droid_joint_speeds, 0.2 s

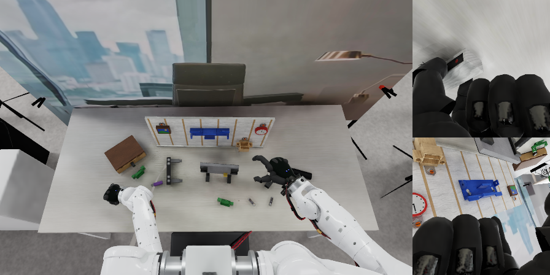R joints 25 15 -60 -124 -15 -15 -22, 358 -205 278, 6 85 -52, -99 -2 -15, 59, tips -38 -110 199, -25 -186 202, -19 -118 105, -9 -115 98, 5 -116 88. L joints 100 -97 -109 -96 107 41 -33, 348 442 12, 34 1 -94, -2 100 0, 26, tips -19 137 200, -13 167 192, -13 122 113, 1 121 103, 13 122 90. Camera 22 -5 1233, 45 1 -89, -2 -100 -2

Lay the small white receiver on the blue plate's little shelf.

[0.02, -0.13, -0.19, -0.13, -0.26, 0.32, -0.28, 0.28, -0.017, 0.013, 0.000, -0.017, -0.020, 0.004, 0.000, 0.000, 0.000, 0.000, 0.000, 0.000, 0.000, 0.000, 0.000, 0.03, 0.00, 0.02, -0.21, 0.15, -0.03, -0.25, 1.00, 0.000, 0.000, 0.000, 0.000, 0.000, 0.000, 0.000, 0.000, 0.000, 0.000, 0.000, 0.000, 0.000, 0.000, 0.000]
